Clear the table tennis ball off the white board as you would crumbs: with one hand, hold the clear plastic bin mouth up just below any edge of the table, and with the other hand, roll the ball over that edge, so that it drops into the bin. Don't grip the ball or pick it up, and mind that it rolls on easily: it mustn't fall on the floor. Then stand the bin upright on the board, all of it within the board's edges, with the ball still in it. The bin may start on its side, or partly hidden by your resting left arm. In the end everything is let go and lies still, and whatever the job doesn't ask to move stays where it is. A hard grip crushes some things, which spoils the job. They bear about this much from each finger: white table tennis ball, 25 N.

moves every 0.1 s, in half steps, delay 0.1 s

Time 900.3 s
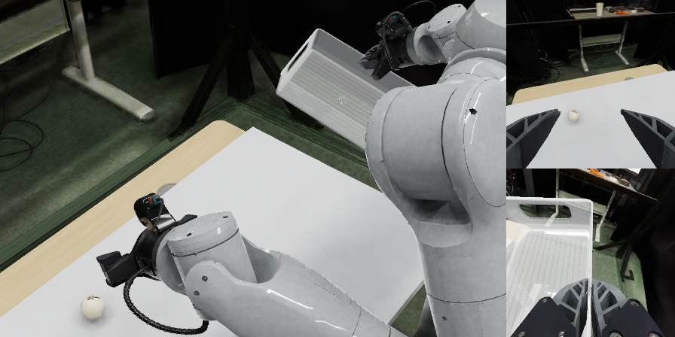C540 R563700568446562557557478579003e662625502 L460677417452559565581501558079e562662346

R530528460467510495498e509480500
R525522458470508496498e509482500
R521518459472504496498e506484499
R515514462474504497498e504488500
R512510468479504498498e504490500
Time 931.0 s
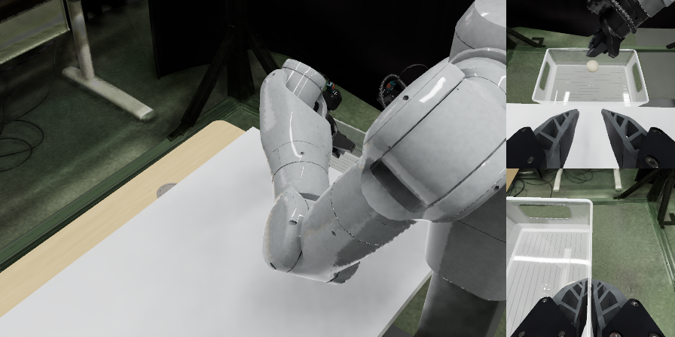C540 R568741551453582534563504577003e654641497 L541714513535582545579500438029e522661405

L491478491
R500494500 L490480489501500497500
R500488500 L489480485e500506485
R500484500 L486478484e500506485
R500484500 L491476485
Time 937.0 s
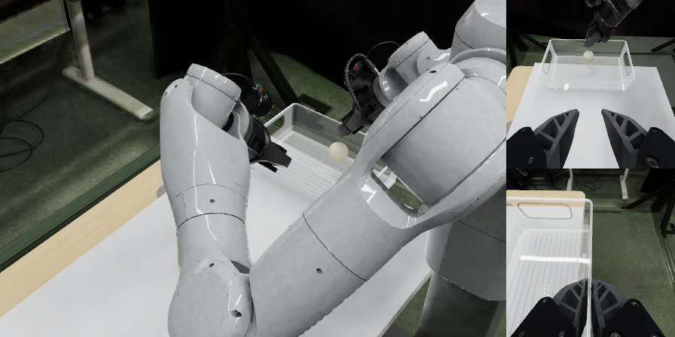C540 R546711523456582536563500578003e652646495 L511684471539577550579499438029e497647362

R477496475
R477496475
R477498475
R478498477
R481498478
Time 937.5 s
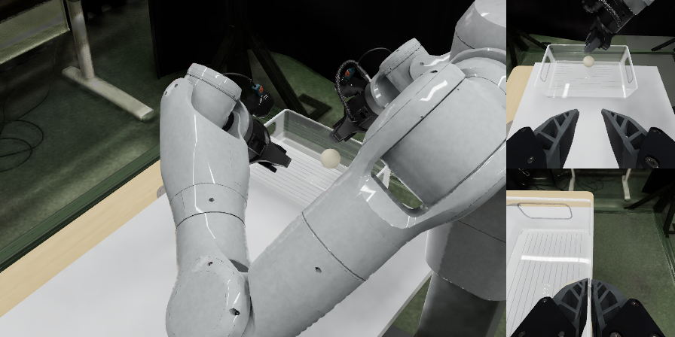C540 R542711517455582536563500578003e648650492 L511684471539578549579500438029e497646362

R486498484e487504506
R487498486e488502508
R488498488
R487500486
R489500485
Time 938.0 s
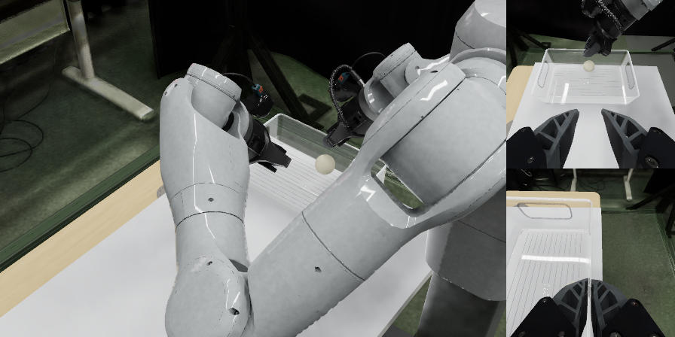C540 R538711514455582536563501578003e645652492 L511684471539578549579500438029e497646362

R490500487
R491504491
R492506493
R495508494
R495506494
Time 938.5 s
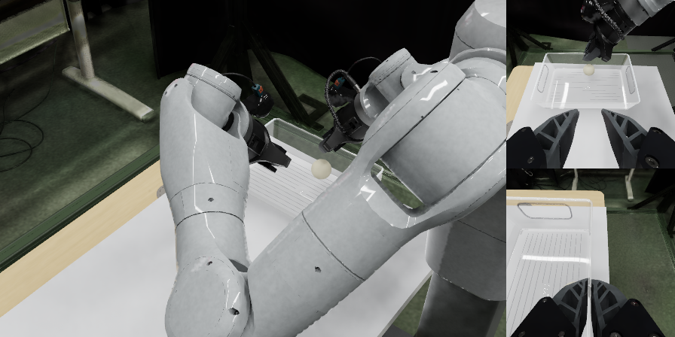C540 R536712511455582535563501578003e643654491 L511684471539578549579500438029e497646362

R495506494
R493506494
R496506495e493500508
R497506497e495498509
R500508500
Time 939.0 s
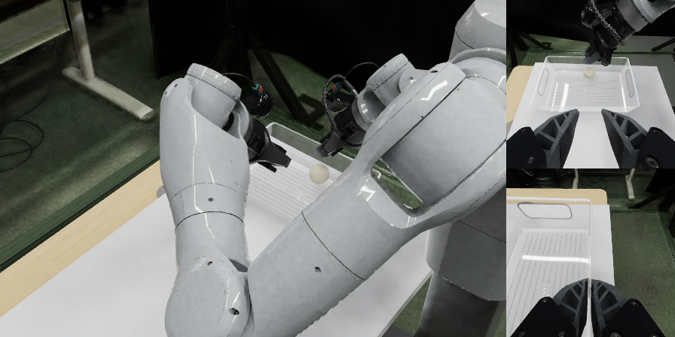C540 R535714510455582535563501578003e642655491 L511684471539578549579500438029e497646362

R500508500
R499508498
R497508499
R497508499
R497504499 Le493492499
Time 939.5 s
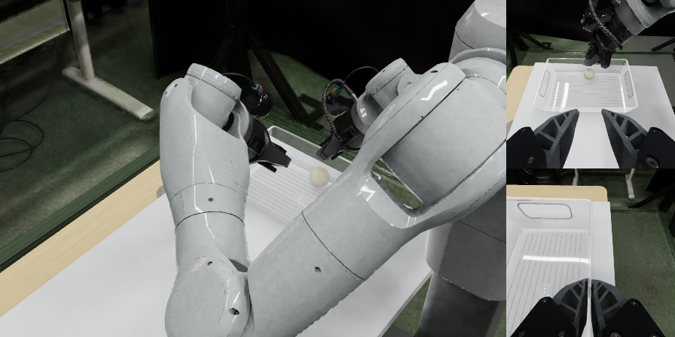C540 R536716510455582536563501578003e642655491 L511684471539578549579500438029e497646361

Le493492499
hold
hold
hold
hold
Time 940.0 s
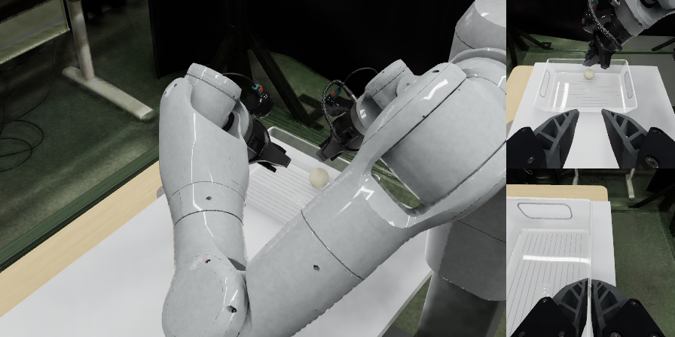C540 R535716510455582535563501578003e642655491 L511684471539578549579500438029e496645361

hold
R500500500500500500533
R500500500500500500533
R502500499499500498523
R502500499499500498506
hold
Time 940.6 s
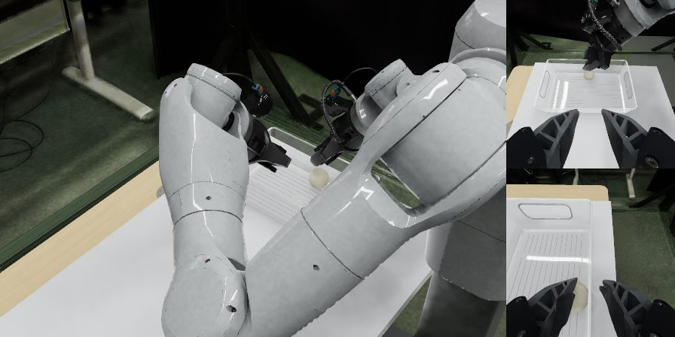C540 R535716510455582535563501578034e642655491 L511684471539578549579500438029e496645361

hold
hold
R504486498
R505472496
R510444493
R515426491
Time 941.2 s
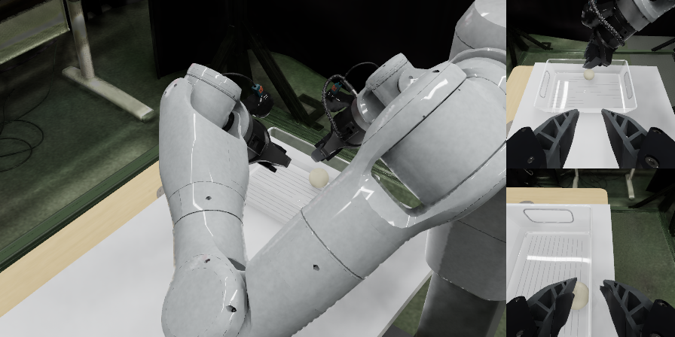C540 R536710509456583535563501578035e643655491 L511684471539578549579500438029e496645361

R515416489
R515416489
R508450494
R500484500e502490514
Re501490513
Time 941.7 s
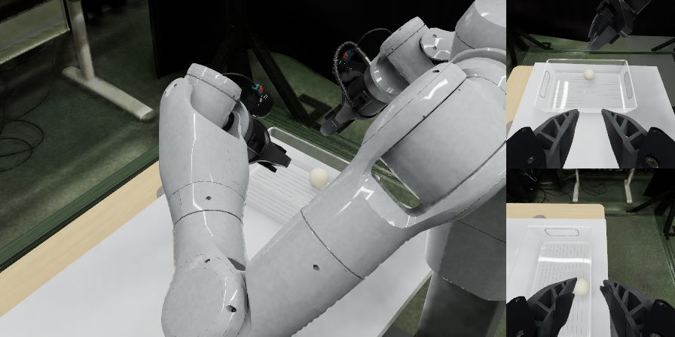C540 R539695507455582535563501578035e644654491 L511684471539578549579500438029e496645361

hold
hold
hold
hold
hold
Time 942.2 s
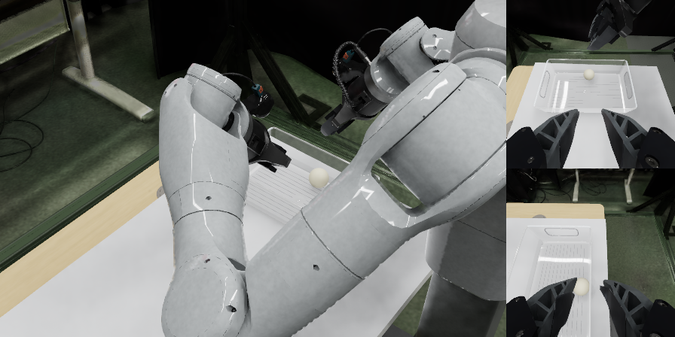C540 R539695507455582535563501578035e644653493 L511684471539578549579500438029e496645361

hold
hold
hold
hold
hold
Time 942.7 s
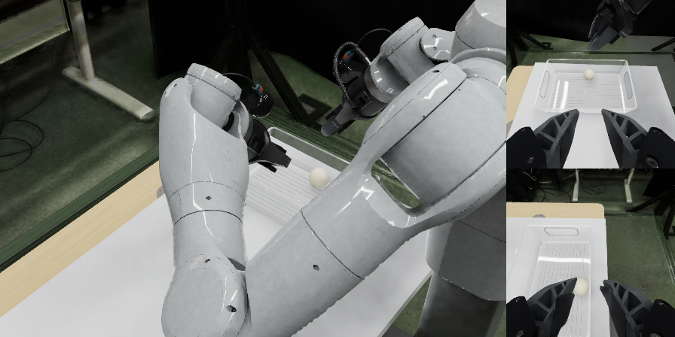C540 R539695507455582535563501578035e644653493 L511684471539578549579500438029e496645361

hold
hold
hold
hold
hold
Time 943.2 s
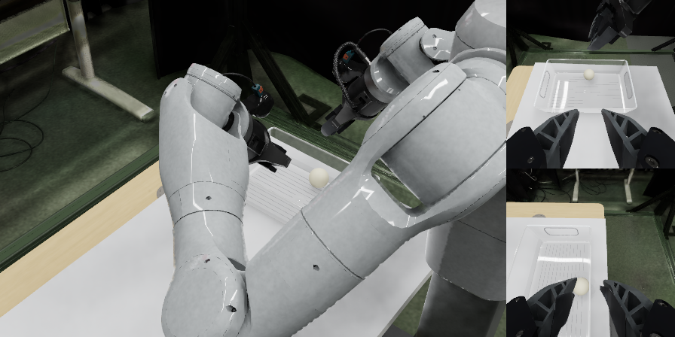C540 R539695507455582535563501578035e644653493 L511684471539578549579500438029e496645361

done
